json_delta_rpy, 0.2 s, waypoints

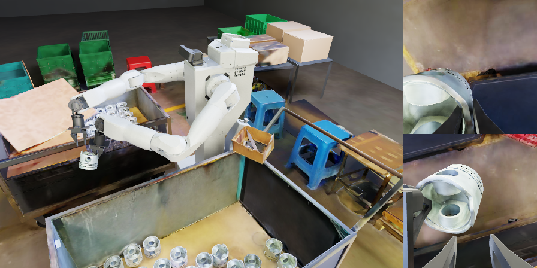R 793 51 577, 12 36 -93, 99 -14 8, 34. L 727 94 498, 30 4 -95, -93 23 -28, 10. Base. Camera 645 1368 1428, -32 -76 -56, -92 39 0

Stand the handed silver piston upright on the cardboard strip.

{"right": {"position": {"x": 6.6, "y": 2.9, "z": -3.5}, "rotation": {"roll": 0.2, "pitch": 0.5, "yaw": -0.4}, "grip": 0.40}, "left": {"rotation": {"roll": 0.0, "pitch": -0.1, "yaw": 0.1}, "grip": 0.00}}
